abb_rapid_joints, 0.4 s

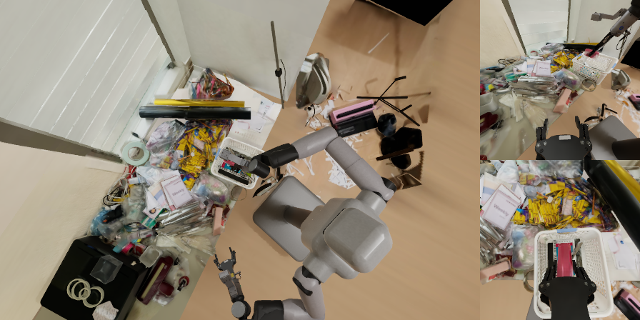R joints 76 13 -84 -79 130 35 -68, 528 60 160, 45 14 -88, 28 -96 -2, 38. L joints 45 17 -58 -119 -13 25 -70, 259 426 154, 74 -32 -59, -40 -92 -1, 70. Camera 395 158 1406, 10 -10 -99, -74 -68 0
T_ROB_R: MoveAbsJ [76.0,12.7,-83.6,-78.9,130.4,34.8,-68.1], vmax, fine, tool0;
T_ROB_R: g_MoveTo 37.6;
T_ROB_L: MoveAbsJ [44.6,17.4,-58.5,-119.2,-12.5,25.4,-70.0], vmax, fine, tool0;
T_ROB_L: g_MoveTo 70.4;

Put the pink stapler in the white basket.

T_ROB_R: MoveAbsJ [73.6,9.2,-87.7,-74.1,126.5,31.9,-63.8], vmax, fine, tool0;
T_ROB_R: g_MoveTo 0.0;
